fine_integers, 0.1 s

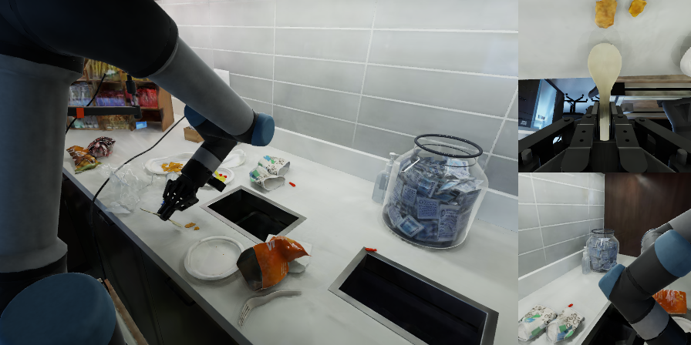R 272 275 80, -80 0 -60, 0 -100 1, 11. Camera 18 -344 527, 61 64 -47, 72 -69 0
27240,27499,7989,28020,-36,-14074,1133

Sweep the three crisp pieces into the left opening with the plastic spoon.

27957,27444,7381,27242,-11,-15577,0
